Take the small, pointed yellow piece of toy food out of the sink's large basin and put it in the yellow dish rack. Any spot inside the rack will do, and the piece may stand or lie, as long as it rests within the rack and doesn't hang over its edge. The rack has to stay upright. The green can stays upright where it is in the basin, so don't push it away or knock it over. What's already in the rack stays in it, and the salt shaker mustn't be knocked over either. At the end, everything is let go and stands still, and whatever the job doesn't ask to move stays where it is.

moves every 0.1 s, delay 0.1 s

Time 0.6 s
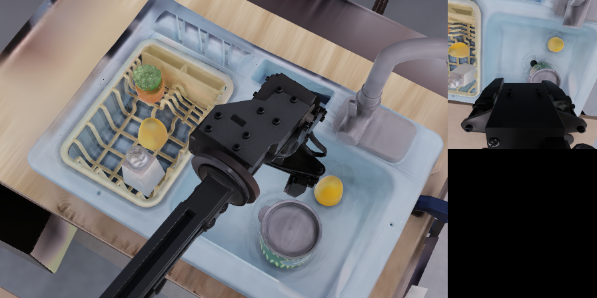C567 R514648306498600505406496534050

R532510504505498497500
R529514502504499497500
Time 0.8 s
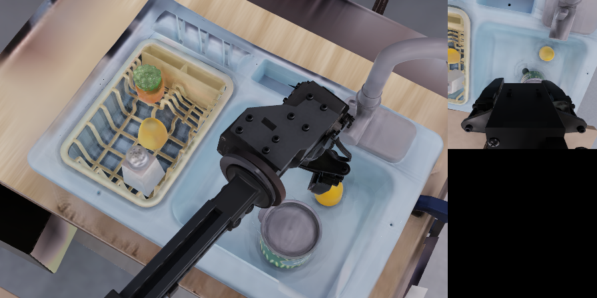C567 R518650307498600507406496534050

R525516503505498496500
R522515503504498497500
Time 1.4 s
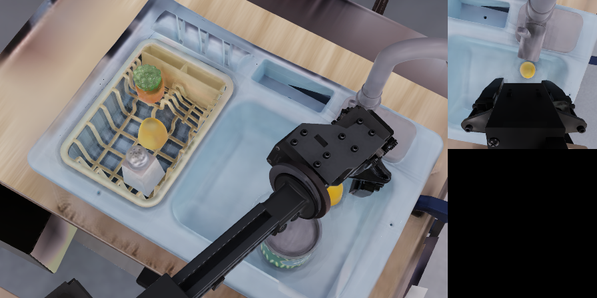C567 R527658309502599515405498531050

R504507501502498498500
R504507501502498498500
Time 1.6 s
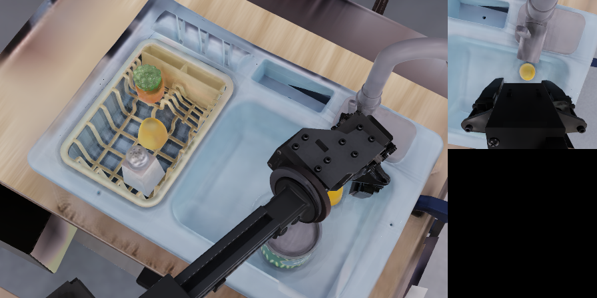C567 R528660309503599516404498530050

R504507500502498498500
R505506500503499498500
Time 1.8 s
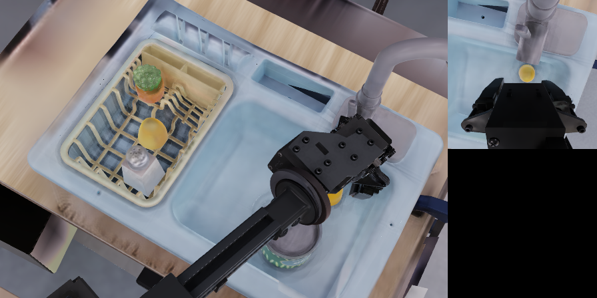C567 R528662309503599517404498529050

R505505500
R504502500
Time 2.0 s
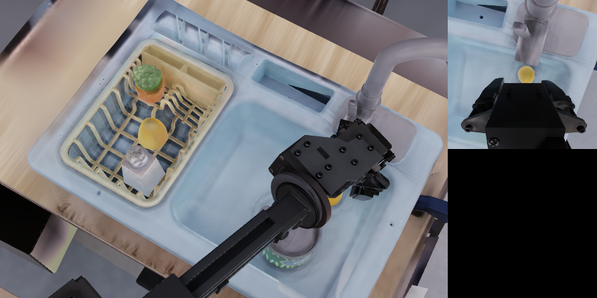C567 R528663309503598517404498529050

R503500500
R502499500
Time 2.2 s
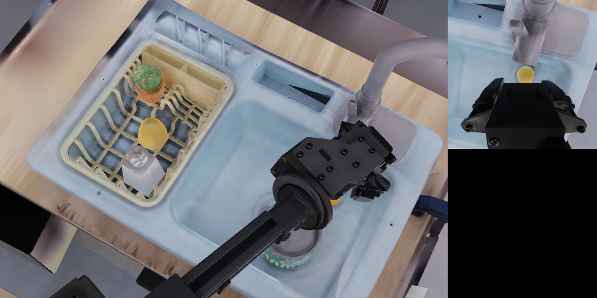C567 R528663309503598517404498529050

R503499500
R503499501
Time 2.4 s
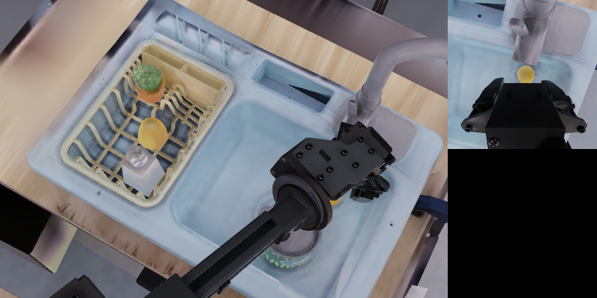C567 R528663309503598517404498529050

R503499501
R502499501
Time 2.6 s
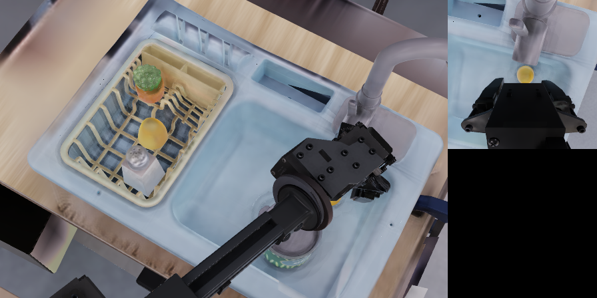C567 R529663309503598518404498528050

R502498500
R502499500
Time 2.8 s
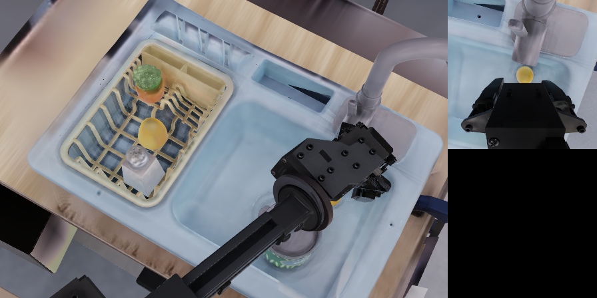C567 R529663309504598518404498528050

hold
hold
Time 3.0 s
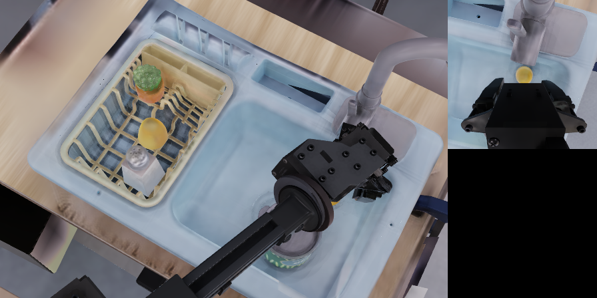C567 R529663309504598518404499528050

hold
R501510499
R501523498
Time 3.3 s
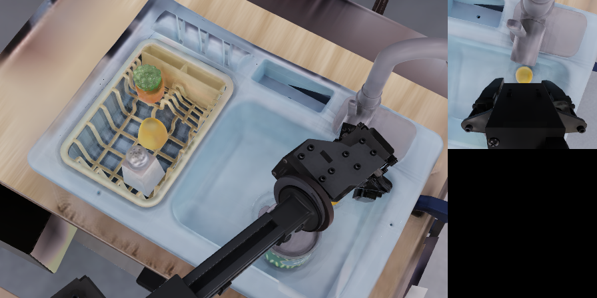C567 R530663309505598520404500528050

R500525497499500501492
R499522497498500501492
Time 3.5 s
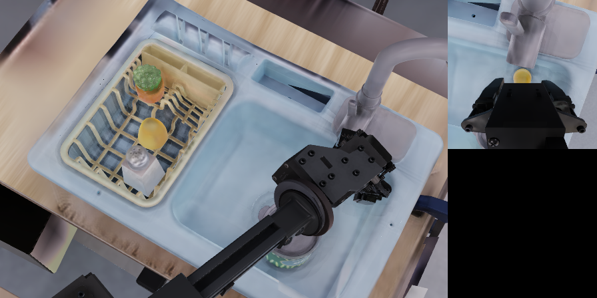C567 R530670309505598519404499528045

R499512499499500501460
R498506499499500501460
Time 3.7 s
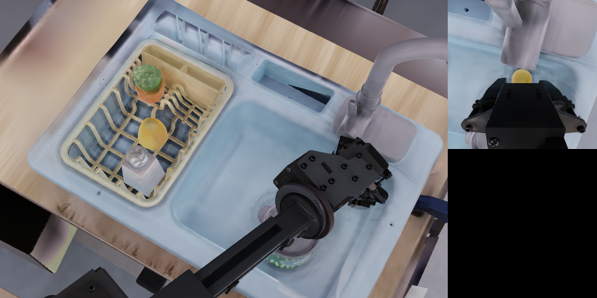C567 R530671308505598519404499528025

R498502499500500500472
R499502499499500500479
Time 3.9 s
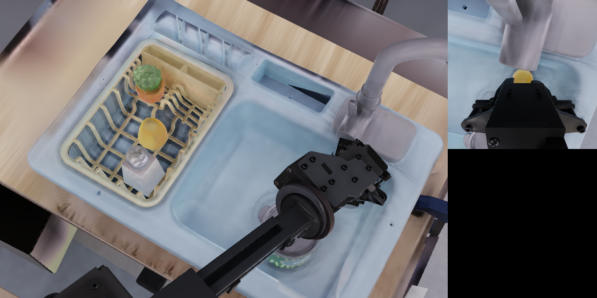C567 R530672308505598519404499528021

R499502499499500501479
R499501499500499501479
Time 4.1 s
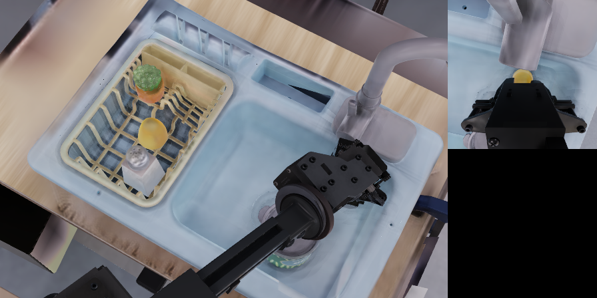C567 R530672308505598519404499528021

R499486500
R499471499
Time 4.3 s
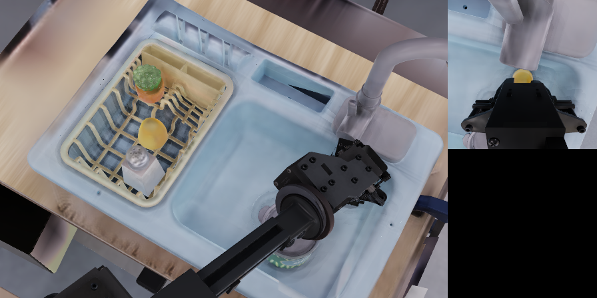C567 R529671308503598518404498527021

R500455499
R502442502
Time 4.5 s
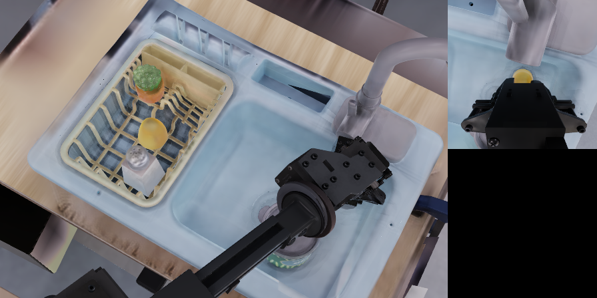C567 R529665308500599517403496526021

R502462500
R502484500
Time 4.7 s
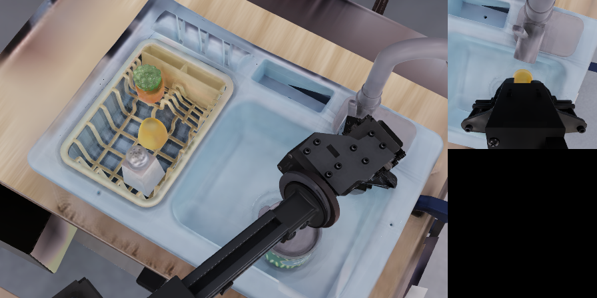C567 R529656309502598519403497525021

R501496499
R500497498
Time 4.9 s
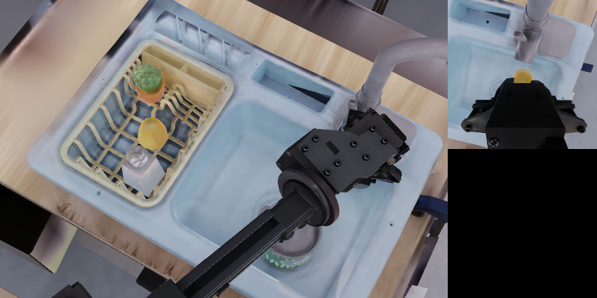C567 R529656309502598519403497526021

R501497498
R501497498
R500497499
R500498500
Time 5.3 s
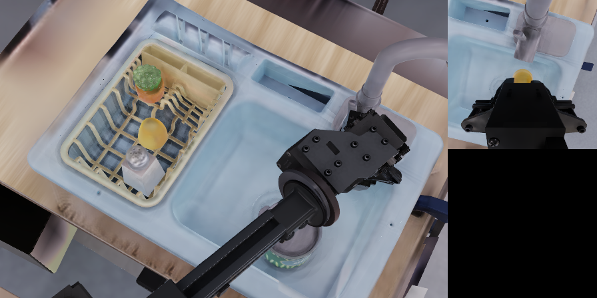C567 R529656308502598518403497526021

hold
hold
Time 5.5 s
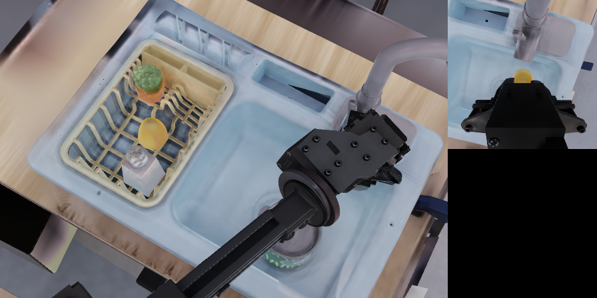C567 R529655308502598518404497526021

R488492503498493499490
R474485507497486499490
R480488507499489499490
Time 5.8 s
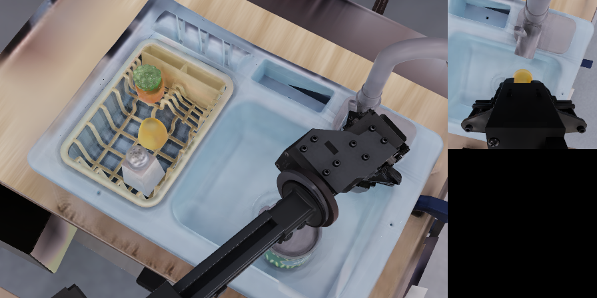C567 R526653307501599515403498523021

R474491510499489499490
R468492509497487499490
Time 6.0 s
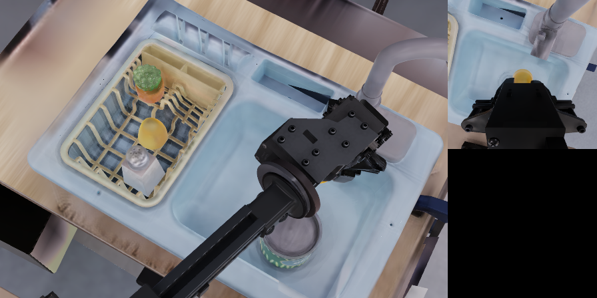C567 R523651309502599515402499518021

R463489511497486499490
R461491511497485500490
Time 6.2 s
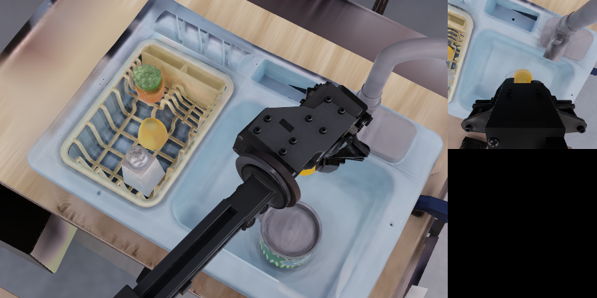C567 R517648311502599514400501509021

R460494511497485500490
R461495510497486500490
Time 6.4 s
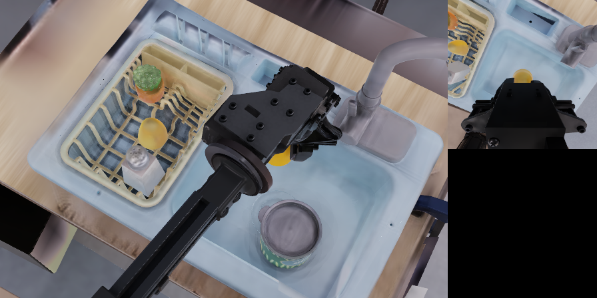C567 R510646313501599512400501500021

R460496510497486500490
R460497510497485500490
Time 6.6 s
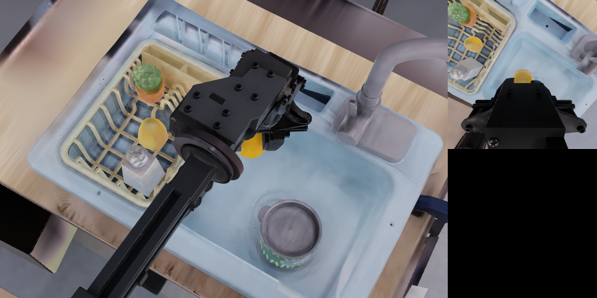C567 R503645314500599510400501491021

R460499509497485500490
R460501509497486500490
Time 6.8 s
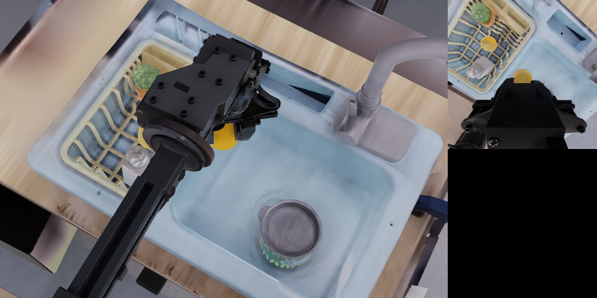C567 R494644316500600508402501479021

R458502509496486500490
R460503509497486500490
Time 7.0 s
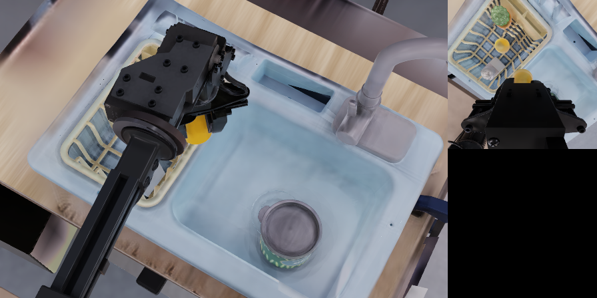C567 R487644318499600506404501471021

R461508509497486500490
R461513509496486500490
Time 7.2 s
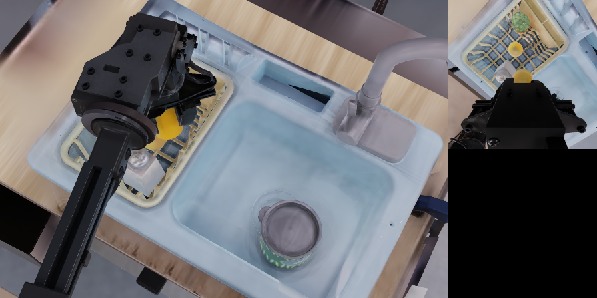C567 R482644319499600506406501465021

R463515508496487500490
R470524506495484500490
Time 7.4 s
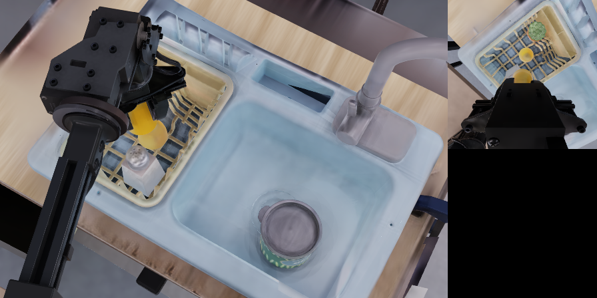C567 R475645320499600504409501458021

R476532504494482500490
R486536503496488499490
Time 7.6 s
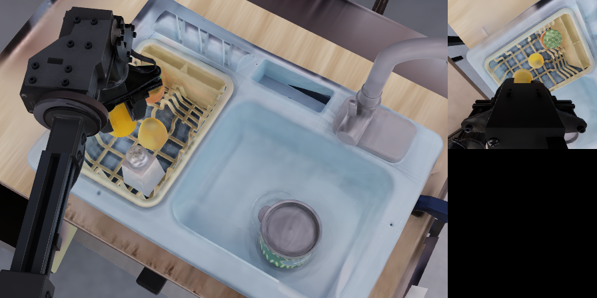C567 R471652321499600501414500449021

R493533501498494500490
R496528500498497500490
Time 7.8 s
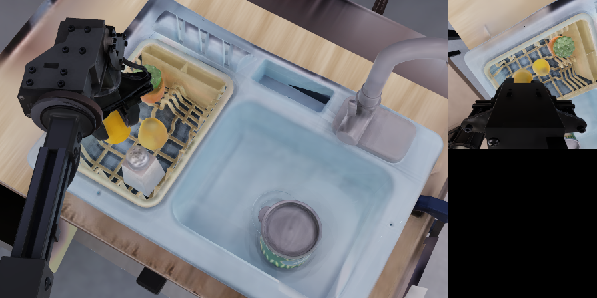C567 R470656321499600500415500447021

R496521499498498500490
R496518500
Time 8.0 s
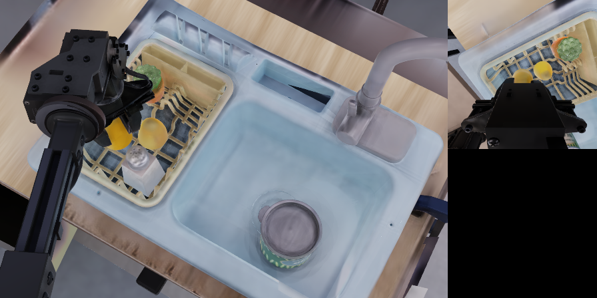C567 R470660321499600500415499447021

R497516500
R497516499
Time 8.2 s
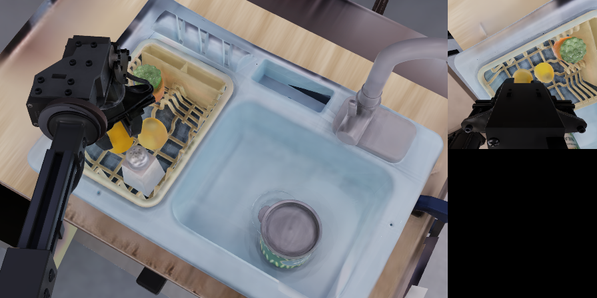C567 R470662321499600500415499447021

R497514499
R496513500
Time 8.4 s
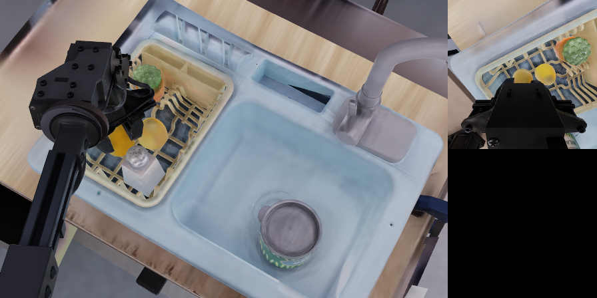C567 R470663321499600500415499447021

R497513499
R497513499
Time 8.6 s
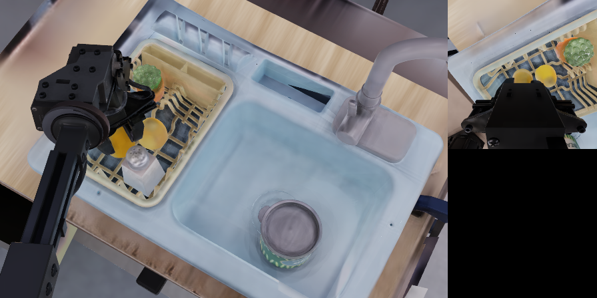C567 R470665321499600500415499447021

R497511499
R497508499
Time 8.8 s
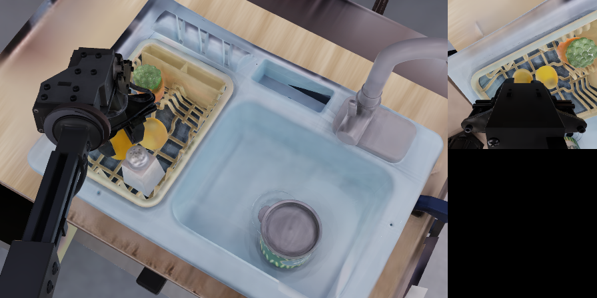C567 R470666321499600500415499447021

R497506500
R497506499
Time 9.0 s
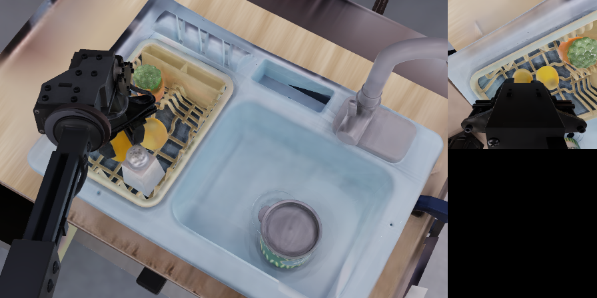C567 R470666321499600499415499447021

R496505500
R497505500
R497504499
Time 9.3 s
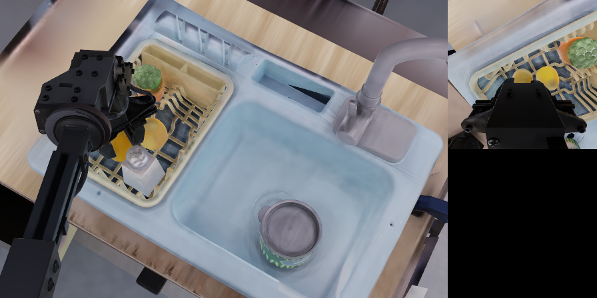C567 R470667321499600499415499447021

R498502500
hold
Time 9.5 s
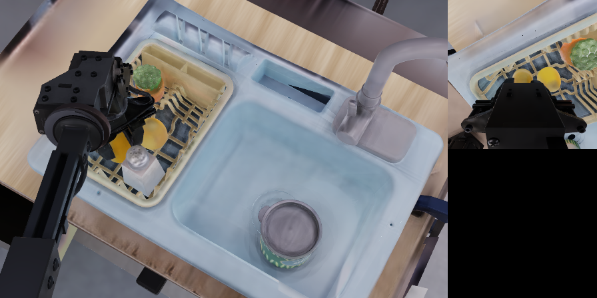C567 R469667321499600499416499446021

hold
R499501499500499500514
R500500500500499500512
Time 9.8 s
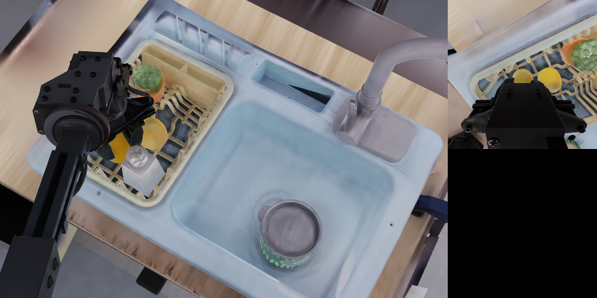C567 R469668321499600499416499446027

R500500500500500500509
hold
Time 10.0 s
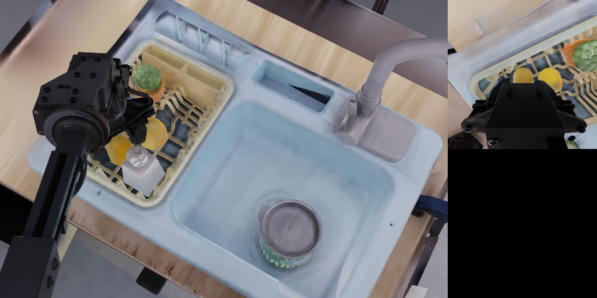C567 R469668321499600499416499446032

hold
hold
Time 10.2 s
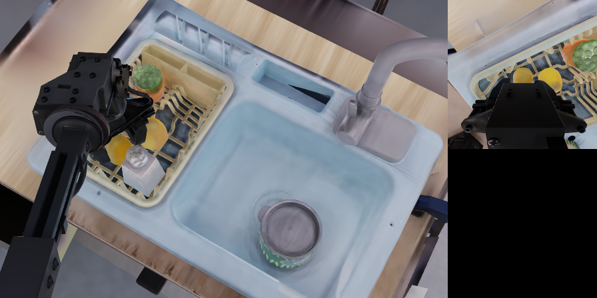C567 R469668321499600499416499446032

R500485500
R500470500
R501453501501500500518
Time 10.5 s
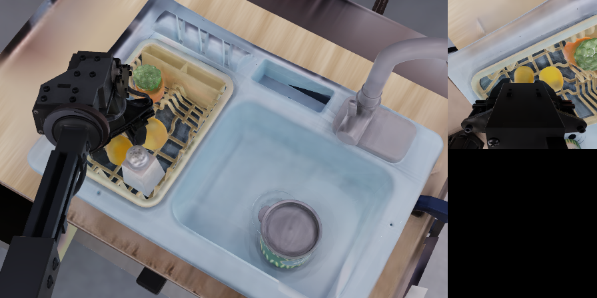C567 R469665320499600495416497446032

R500442502502500500518
R500461501503500500510
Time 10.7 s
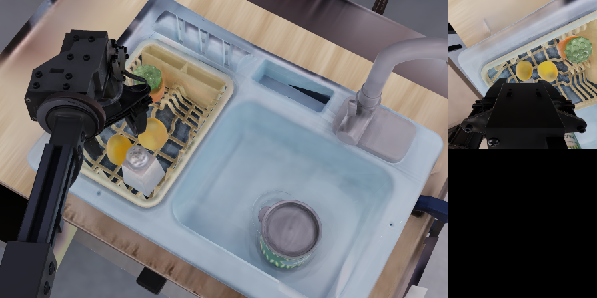C567 R469652321499600497416498446049

R500485500
R500495500
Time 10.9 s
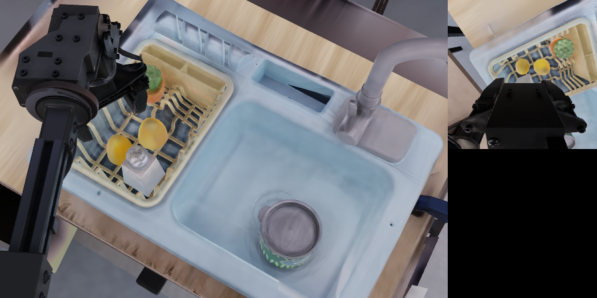C567 R469651321499600498416498445049

R499497499
R499497498
R500497499
R499498499
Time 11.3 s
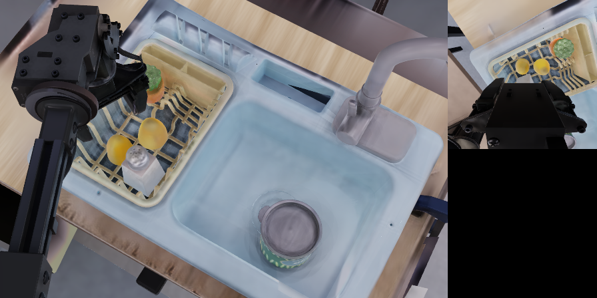C567 R469650321499600498416498445049

hold
hold
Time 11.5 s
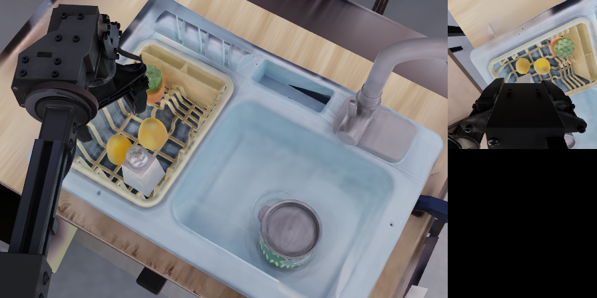C567 R469650321499600498416498445049

hold
hold
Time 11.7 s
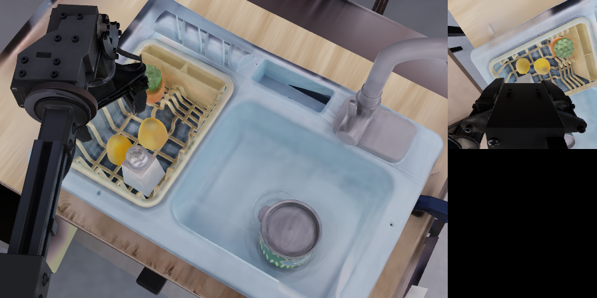C567 R469650321499600498416498445049

hold
hold
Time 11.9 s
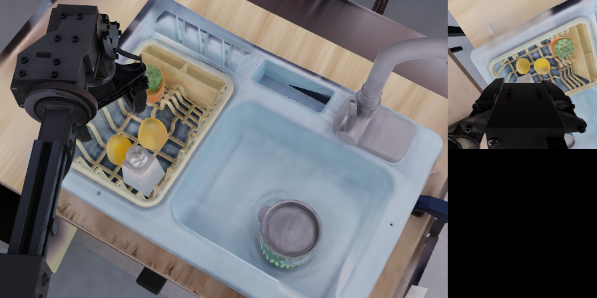C567 R469650321499600498416498445049

hold
hold
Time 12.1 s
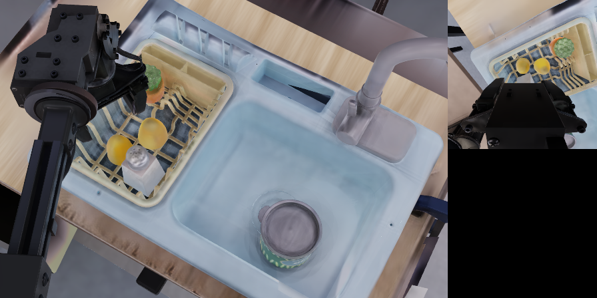C567 R469650321499600498416498445049

hold
hold
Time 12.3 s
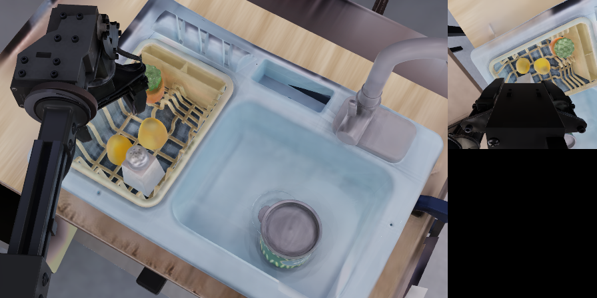C567 R469650321499600498416498445049

hold
hold
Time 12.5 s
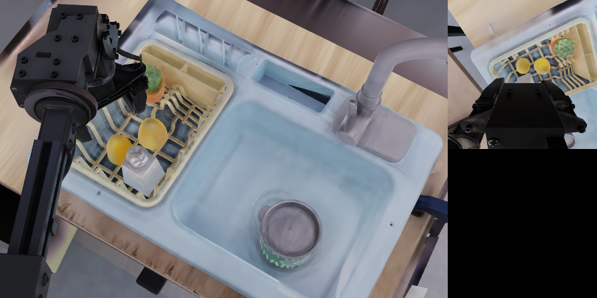C567 R469650321499600498416498445049

hold
hold
